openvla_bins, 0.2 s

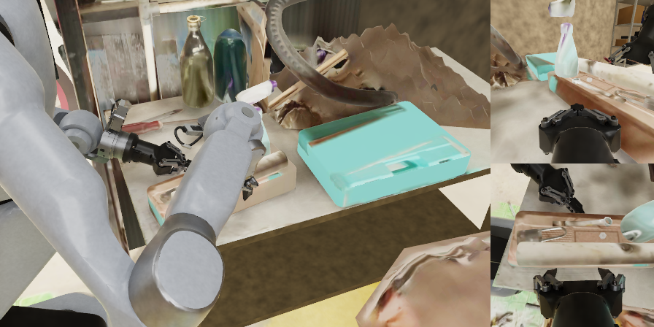R -41 95 1120, -6 49 87, 85 -43 30, 90. L -88 20 1219, 94 31 13, -9 62 -78, 0. Camera 807, 0 -78 -62

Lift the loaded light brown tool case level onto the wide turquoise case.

128 128 128 129 128 127 255 128 127 128 128 128 128 0
